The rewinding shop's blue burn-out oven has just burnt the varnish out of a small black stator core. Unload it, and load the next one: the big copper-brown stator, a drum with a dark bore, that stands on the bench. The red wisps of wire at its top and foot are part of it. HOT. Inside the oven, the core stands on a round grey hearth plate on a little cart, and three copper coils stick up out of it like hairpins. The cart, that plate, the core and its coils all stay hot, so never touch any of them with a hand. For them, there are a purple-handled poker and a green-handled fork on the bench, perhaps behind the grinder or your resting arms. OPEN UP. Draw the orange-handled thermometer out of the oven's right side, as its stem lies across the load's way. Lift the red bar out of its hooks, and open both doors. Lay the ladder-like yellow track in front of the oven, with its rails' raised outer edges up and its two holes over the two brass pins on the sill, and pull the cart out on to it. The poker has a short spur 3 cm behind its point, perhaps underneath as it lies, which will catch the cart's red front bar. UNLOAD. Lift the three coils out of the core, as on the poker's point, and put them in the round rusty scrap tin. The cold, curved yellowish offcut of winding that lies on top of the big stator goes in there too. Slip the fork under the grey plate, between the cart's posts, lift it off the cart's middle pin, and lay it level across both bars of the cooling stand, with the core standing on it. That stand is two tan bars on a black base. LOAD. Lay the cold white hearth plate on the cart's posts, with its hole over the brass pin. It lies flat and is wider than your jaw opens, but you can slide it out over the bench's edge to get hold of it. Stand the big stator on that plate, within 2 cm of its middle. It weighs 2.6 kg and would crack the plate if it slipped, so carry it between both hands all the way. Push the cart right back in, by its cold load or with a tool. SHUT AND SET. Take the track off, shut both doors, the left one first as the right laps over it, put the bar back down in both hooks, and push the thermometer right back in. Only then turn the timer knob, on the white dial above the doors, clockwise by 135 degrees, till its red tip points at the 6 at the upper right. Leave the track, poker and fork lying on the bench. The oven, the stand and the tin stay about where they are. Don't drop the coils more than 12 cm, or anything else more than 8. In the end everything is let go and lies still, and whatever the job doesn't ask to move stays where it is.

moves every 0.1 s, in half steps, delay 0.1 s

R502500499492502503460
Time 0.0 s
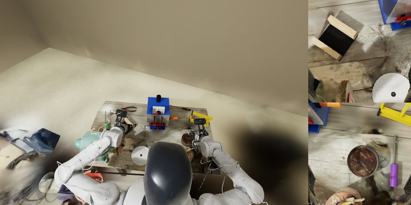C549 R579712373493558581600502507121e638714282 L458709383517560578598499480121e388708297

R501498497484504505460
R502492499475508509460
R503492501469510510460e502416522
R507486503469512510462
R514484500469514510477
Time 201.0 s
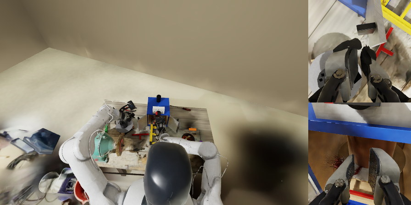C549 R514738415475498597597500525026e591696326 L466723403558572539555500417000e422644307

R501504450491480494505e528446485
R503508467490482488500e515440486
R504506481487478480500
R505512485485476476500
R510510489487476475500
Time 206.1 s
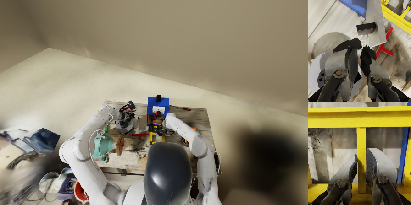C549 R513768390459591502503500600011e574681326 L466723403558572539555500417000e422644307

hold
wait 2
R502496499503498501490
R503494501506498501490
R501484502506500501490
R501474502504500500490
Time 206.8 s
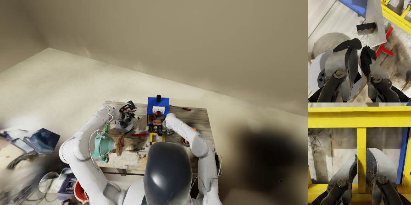C549 R514768390459591504503497600011e575679325 L466723403558572539555500417000e422644307

R502464499
R501460497
R506476475498506501490
R511492453497508502490e545472486
R515504434493508500490e553472483
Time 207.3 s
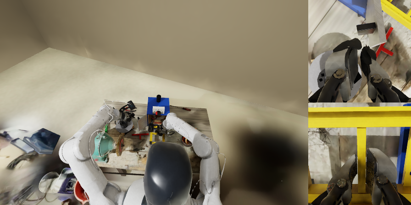C549 R514762386459591505505497600011e578673323 L466723403558572539555500417000e422644307

R513504430492510503490
R512504429492510503490
R514504429494510502490
R514504432493508500490
R512504440493508500490
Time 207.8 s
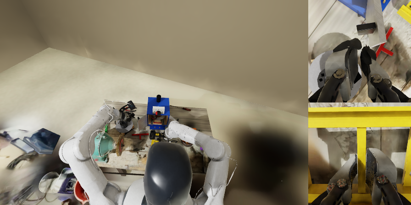C549 R517764368459591503514503599011e589667318 L466723403558572539555500417000e422644307

R510502463496506500490
R509504469498504501490
R507506474498504501490
R506508472496504500490
R506506480
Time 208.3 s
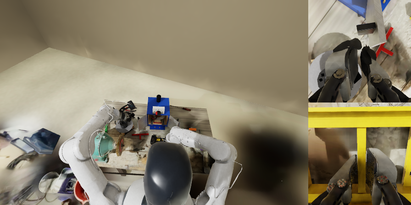C549 R519766358459591501518507598011e593664315 L466723403558572539555500417000e422644307

R504502488
R502504496
R501508502
R502514499
R502516499
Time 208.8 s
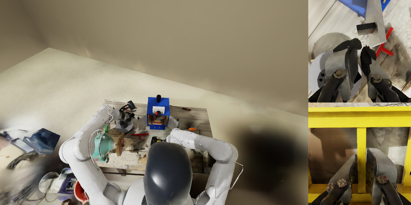C549 R520767356459591501519507598011e594664315 L466723403558572539555500417000e422644307

R501514497
R502510499
R500506500500502500530
R500502500500502500530
R500502500498500501524
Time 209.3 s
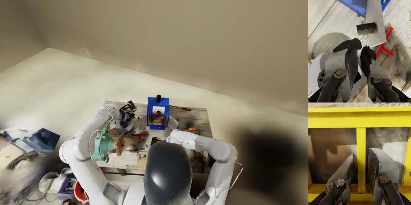C549 R520770355458591502520507598025e594665316 L466723403558572539555500417000e422644307

R502502499498500501506
hold
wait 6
R510476501 L516516506
R520454502 L529532512500498500500
R531440511503502501460 L533530500499492498500
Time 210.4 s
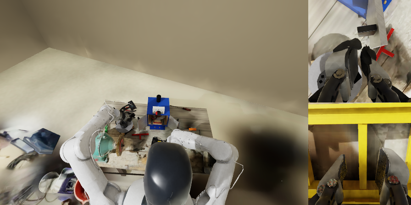C549 R521767355458591501520509598040e596664314 L468725404558571539556501417000e423644307

R536440520504504502460 L527520487501488497500
R541440524505506504474 L525512480501488497500
R525464517504504502494 L515506486501494497500
R526470522504506502500 L515502483502492499500
R538464530505508504500 L517502478503484498500
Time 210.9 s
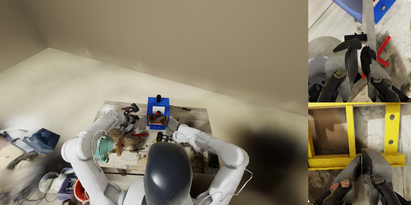C549 R529755359456590504523507597000e603659308 L473729402555570545563500423000e424642307

R548452543506510506500 L525500468502482496500
R530468528505506504500 L518502477501490497500
R530468528505508504500 L520502480502490499500
R537460533505510504500 L526500481503482498500
R547452544506512506500 L536500475502482496500
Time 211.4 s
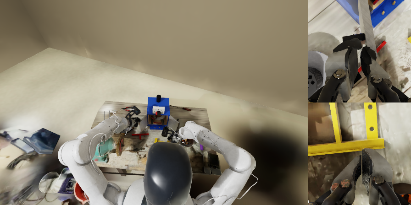C549 R538747367453588511530504595000e608659303 L477730398549568555574501433000e426639302

R530468528505506504500 L526500481501490497500
R532468527506508506500 L525502484502492499500
R537460533507510507500 L530500488503484498500
R547452544507514507500 L539502483503482498500
R530470528505510504500 L529502486503490498500
